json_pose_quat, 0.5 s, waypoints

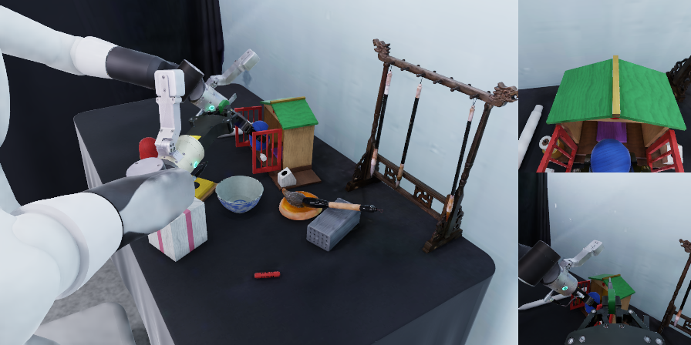R 459 -88 270, 74 66 11, 64 -75 15, 9. L 624 94 100, 74 -3 -67, -4 -100 0, 56. Camera 178 -813 621, 38 75 -54, 90 -45 0
{"right": {"position": [0.459, -0.088, 0.270], "rotation": [0.211, -0.604, -0.284, -0.714], "gripper": 0.009}, "left": {"position": [0.624, 0.094, 0.100], "rotation": [0.006, 0.915, -0.018, 0.403], "gripper": 0.056}}

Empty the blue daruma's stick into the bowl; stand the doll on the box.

{"right": {"rotation": [0.212, -0.604, -0.283, -0.714], "gripper": 0.000}, "left": {"position": [0.574, 0.109, 0.118], "rotation": [0.045, 0.909, 0.020, 0.413], "gripper": 0.046}}
